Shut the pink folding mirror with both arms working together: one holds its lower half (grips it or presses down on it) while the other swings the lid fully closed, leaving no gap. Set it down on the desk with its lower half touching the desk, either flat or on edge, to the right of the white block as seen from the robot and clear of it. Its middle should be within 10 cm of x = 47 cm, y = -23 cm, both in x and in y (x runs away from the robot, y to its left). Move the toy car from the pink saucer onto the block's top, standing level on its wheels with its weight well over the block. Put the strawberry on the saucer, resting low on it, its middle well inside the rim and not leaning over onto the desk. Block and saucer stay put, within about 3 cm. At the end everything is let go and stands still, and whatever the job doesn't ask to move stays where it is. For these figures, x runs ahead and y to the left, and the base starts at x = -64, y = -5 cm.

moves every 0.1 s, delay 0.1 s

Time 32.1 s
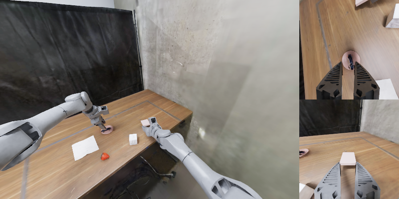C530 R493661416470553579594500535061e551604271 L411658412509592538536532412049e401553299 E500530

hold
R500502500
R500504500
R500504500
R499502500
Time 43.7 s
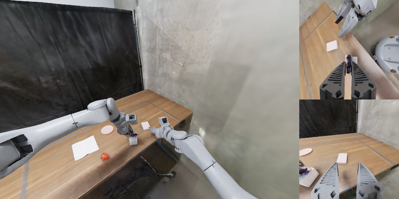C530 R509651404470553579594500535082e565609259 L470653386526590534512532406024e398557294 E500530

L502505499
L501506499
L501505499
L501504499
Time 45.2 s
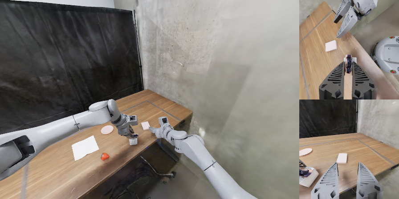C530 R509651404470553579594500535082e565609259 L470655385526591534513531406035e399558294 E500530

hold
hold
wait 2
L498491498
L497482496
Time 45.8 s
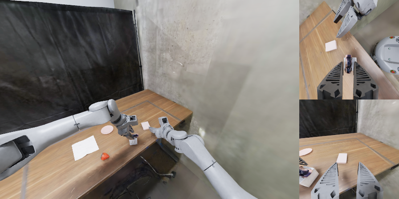C530 R509651404470553579594500535082e565609259 L471655385526591533512531406043e398557294 E500530

L490475492500497498500
L485472489500494496500
L468486474499485489500
L455499463498477483500
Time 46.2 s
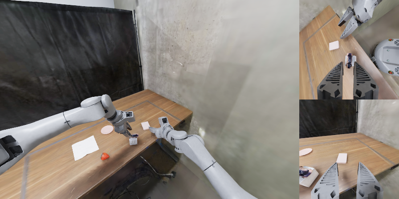C530 R509651404471553579594500535082e565609259 L467644383529588537521532407043e393554287 E500530

L443516449495474482500
L444524442494475482500
L447523441495474480500e482503404
L446522439494472477500e492516397
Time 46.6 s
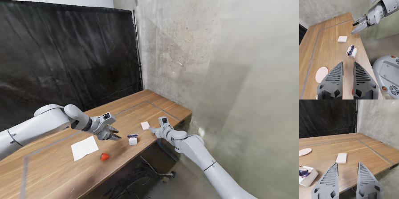C530 R509651404470554579594500535082e565609259 L449641373536580548555523420043e381554259 E500530

L446528438494475480500e498519402
L444535438494479484500e503516409
L448541442494485489500e506511427
L464543451495491493500e507507451
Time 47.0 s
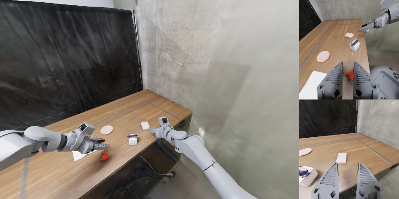C530 R509651404470554579594500535082e565609259 L431646358539573556576508436043e380559233 E500530

L479527472498496496500
L486515484499498498500
L492506494
L497501498
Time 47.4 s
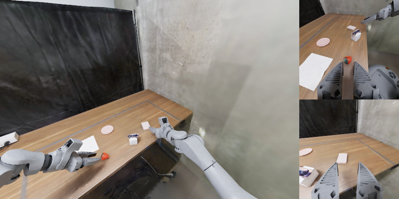C530 R509651404470554579594500535082e565609259 L423656347540573556580501441043e382561221 E500530

L499499501
L499498501
L499498501
L499498501
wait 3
L504506507500500500522
L508513513500499500522
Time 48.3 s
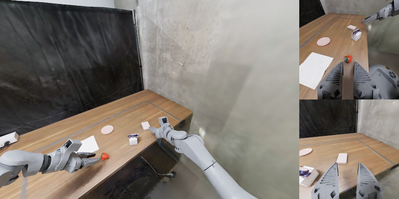C530 R509651404470554579594500535082e565609259 L423657347540573555581501441047e382561221 E500530

L509514517501499500512
L509512519
L507510517
L505508516
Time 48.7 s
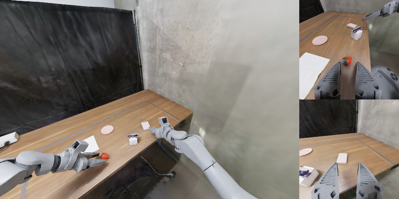C530 R509651404470554579594500535082e565609259 L427664351540573555581500441063e383565227 E500530

L504509513
L504509512
L502504509
L500499505
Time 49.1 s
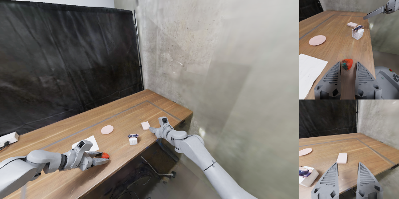C530 R509651404470554579594500535082e565609259 L429668355540573556581501441063e383568231 E500530

L500499502
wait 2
L500500501500500500495
L500500501500500500495
L500501500500500500491
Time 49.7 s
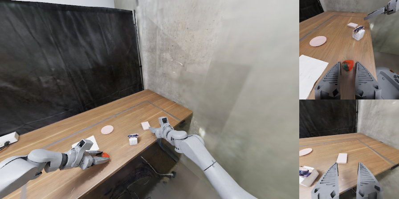C530 R509651404470554579594500535082e565609259 L429667356540573556581501441060e383568232 E500530

L500501500500500500491
L500500500500500500491
L500500500500500500491
L500500500500500500491
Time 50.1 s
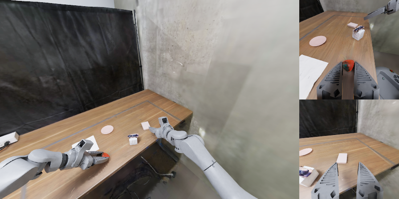C530 R509651404470554579594500535082e565609259 L429668356540573556581501441045e383568232 E500530

L500500500500500500491
L500500500500500500491
L500500500500500500491
L500500500500500500495
